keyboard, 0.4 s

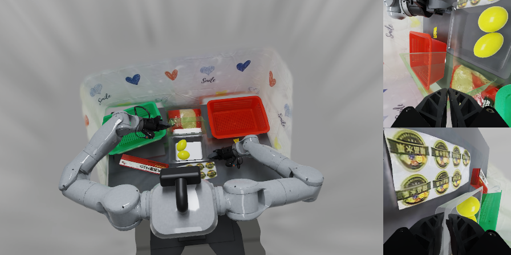R 76 1146 403, -84 54 -5, -54 -84 -4, 8. L -144 1006 530, 78 58 23, -55 81 -18, 0. Camera 1195, -2 89 46, 100 2 0

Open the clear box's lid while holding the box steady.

R> x8 L> a1
